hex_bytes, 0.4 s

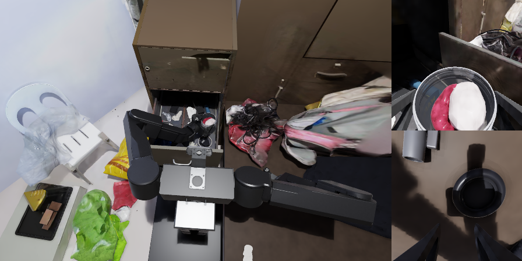R 438 1199 261, 0 100 1, 80 0 59, 43. L 80 1145 661, 73 20 65, 66 1 -75, 95. Camera 1278, 1 89 46, 100 -1 0

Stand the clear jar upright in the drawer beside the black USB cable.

8008008008008008009018327F67F98027EB7F7000
